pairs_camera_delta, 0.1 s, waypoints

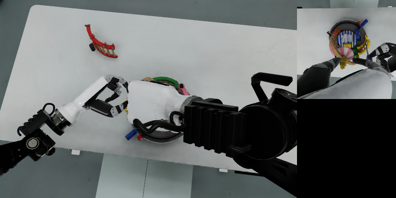R 10 31 485, 11 21 97, -99 -10 13, 22, tips -25 136 200, -32 176 214, -39 127 163, -60 130 156, -82 134 150. L -47 -4 564, 98 15 -13, 17 -97 18, 13, tips 28 118 189, 30 169 199, 37 127 148, 58 132 142, 80 136 135. Camera 773, -1 -29 -96

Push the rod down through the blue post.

R: position x=-15 y=-8 z=+13 rotation rx=+0.0 ry=+0.1 rz=+0.5 grip=+3 thumb thumb_x=+0 thumb_y=+0 thumb_z=+0 index index_x=+0 index_y=-1 index_z=+0 middle middle_x=+0 middle_y=+0 middle_z=+0 little little_x=+0 little_y=+0 little_z=+0 | L: position x=+0 y=+0 z=+0 rotation rx=-0.2 ry=+0.3 rz=+0.0 grip=-13 thumb thumb_x=+0 thumb_y=+0 thumb_z=+0 middle middle_x=+0 middle_y=+0 middle_z=+0
